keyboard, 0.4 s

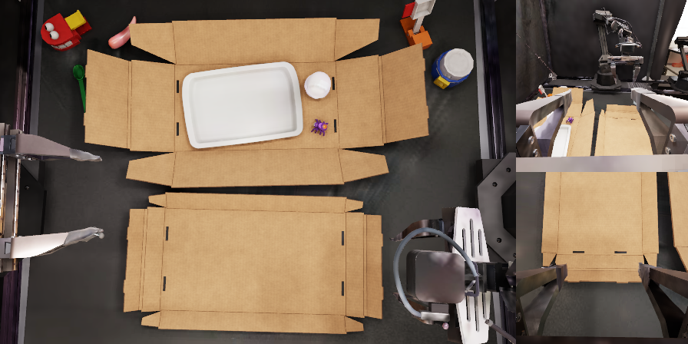R 192 551 -65, -51 86 -3, 1 5 100, 68. L -172 413 25, 100 1 4, 4 -3 -100, 68. Camera 717, 0 99 12, 100 0 0

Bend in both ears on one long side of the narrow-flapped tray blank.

R> d3 f3 i2 e1 l2
